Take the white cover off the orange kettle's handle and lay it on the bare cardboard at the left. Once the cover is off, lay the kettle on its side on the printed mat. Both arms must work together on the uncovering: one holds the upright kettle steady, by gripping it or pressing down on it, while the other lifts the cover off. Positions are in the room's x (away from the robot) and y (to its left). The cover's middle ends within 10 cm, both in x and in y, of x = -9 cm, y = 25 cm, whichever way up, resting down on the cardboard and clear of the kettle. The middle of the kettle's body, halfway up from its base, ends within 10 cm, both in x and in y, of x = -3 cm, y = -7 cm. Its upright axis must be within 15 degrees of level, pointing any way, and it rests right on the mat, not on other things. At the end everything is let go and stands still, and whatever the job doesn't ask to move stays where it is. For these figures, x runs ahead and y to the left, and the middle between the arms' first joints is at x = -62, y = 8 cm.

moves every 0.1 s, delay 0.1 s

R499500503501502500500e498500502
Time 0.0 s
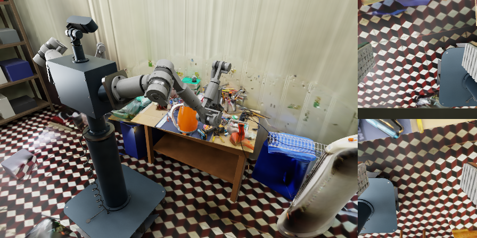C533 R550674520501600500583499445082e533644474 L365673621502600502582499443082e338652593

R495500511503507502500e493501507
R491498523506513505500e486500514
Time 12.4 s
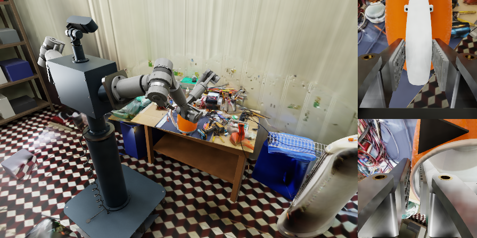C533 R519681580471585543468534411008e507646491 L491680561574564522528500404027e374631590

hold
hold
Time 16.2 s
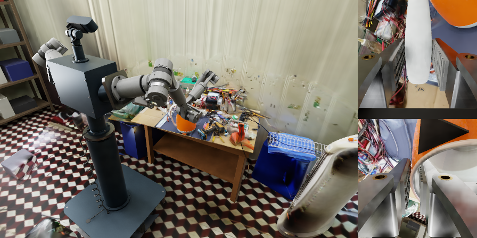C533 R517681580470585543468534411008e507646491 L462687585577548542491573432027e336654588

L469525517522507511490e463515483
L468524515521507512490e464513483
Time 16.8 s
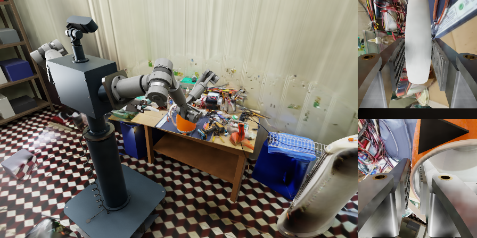C533 R517681580470585543468534411008e507646491 L443700593574544551461590479027e315661578

L474517503515505511490e477504486
L478514501512505509490e480502488
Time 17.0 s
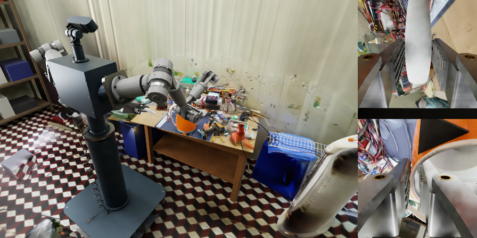C533 R517681580470585543468534411008e507646491 L438703594572544554453588492027e310662575

L482511501509504507490e483501491
L487508501507503505490e488501493
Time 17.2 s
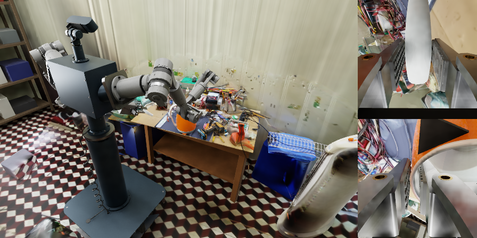C533 R517681580470585543468534411008e507646491 L434705594572543555448586500027e306662573

L492505501504502503490e493500496
L497502500e498500498
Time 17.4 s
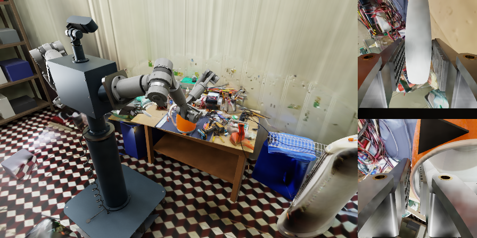C533 R517681580470585543468534411008e507646491 L432706594572543555446584503027e305662572

hold
hold
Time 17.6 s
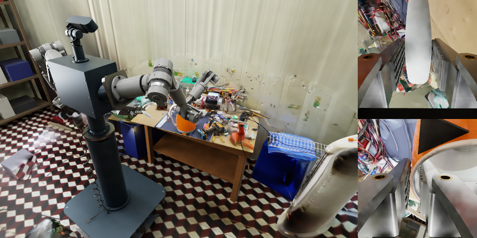C533 R517681580470585543468534411008e507646491 L432706594571543555446584504027e304662572

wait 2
L499506500
L499510500
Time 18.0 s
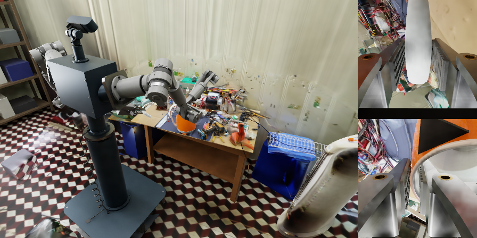C533 R517681580470585543468534411008e507646491 L432707595571543555446584504027e304662572

L500510500
L500509500
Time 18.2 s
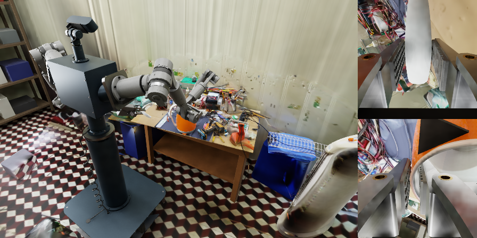C533 R517681580470585543468534411008e507646491 L432709596571543556446584504027e304662571

L500508500
L500507500
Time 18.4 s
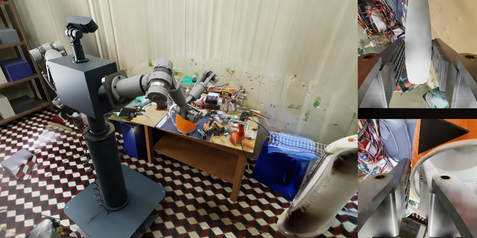C533 R517681580470585543468534411008e507646491 L432711596571543556446584504027e304662571

L500505500
L500505500
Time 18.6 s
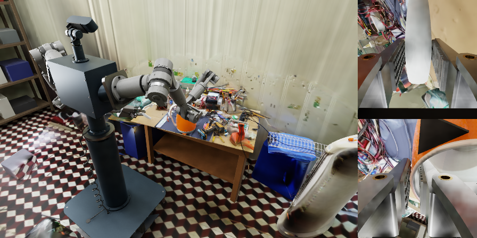C533 R517681580470585543468534411008e507646491 L432712596571543556446584504027e304662571

L500505500
L500505500
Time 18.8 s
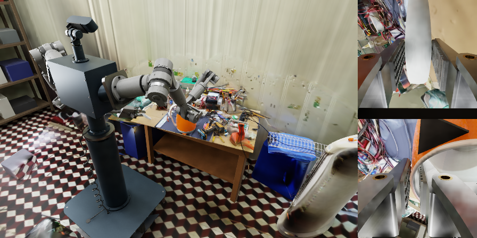C533 R517681580470585543468534411008e507646491 L432713596571543556446584504027e305662571

L500504500
L500504500
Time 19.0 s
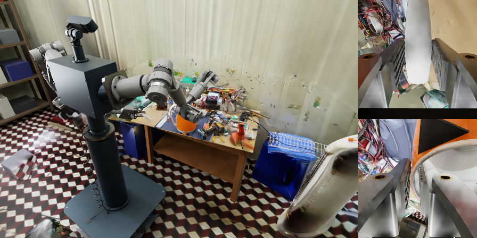C533 R517681580470585543468534411008e507646491 L432714596571543556446584504027e305662571

L501504500
L500503500
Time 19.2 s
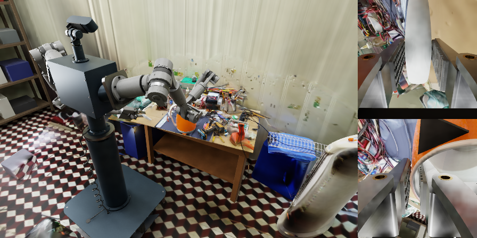C533 R517681580470585543468534411008e507646491 L432716596571543556446584504027e305663571

L500503500
L500503500
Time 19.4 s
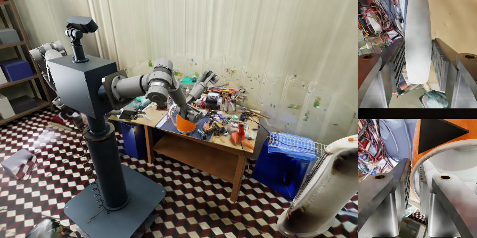C533 R517681580470585543468534411008e507646491 L432716596571543556446584504027e305663571

L500502500
L500502500
